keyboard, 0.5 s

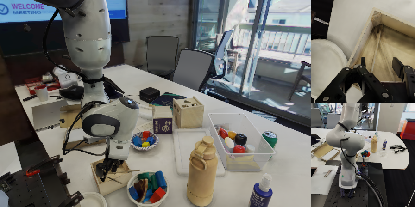R -201 594 549, -33 94 1, 55 19 81, 55. Camera 635, -1 45 89, 100 2 0

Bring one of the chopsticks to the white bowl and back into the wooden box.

> d1 r2 x55
